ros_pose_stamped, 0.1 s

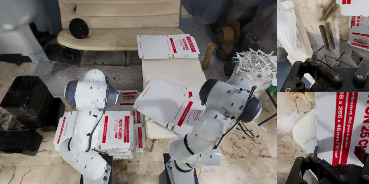R 301 -599 46, 10 14 -98, 57 80 17, 88. L 554 177 54, 29 -65 -70, 14 76 -64, 88. Camera -181 16 1152, 56 -3 -82, -4 -100 1
right_pose: {position: {x: 0.3005, y: -0.5985, z: 0.0461}, orientation: {x: 0.301, y: 0.950, z: 0.083, w: 0.028}}
right_gripper: {position: 0.0878}
left_pose: {position: {x: 0.5537, y: 0.1772, z: 0.0535}, orientation: {x: 0.015, y: 0.923, z: -0.349, w: 0.163}}
left_gripper: {position: 0.0878}

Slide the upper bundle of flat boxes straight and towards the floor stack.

right_pose: {position: {x: 0.3091, y: -0.5903, z: 0.0470}, orientation: {x: 0.301, y: 0.950, z: 0.084, w: 0.028}}
left_pose: {position: {x: 0.5538, y: 0.1771, z: 0.0536}, orientation: {x: 0.015, y: 0.923, z: -0.349, w: 0.163}}
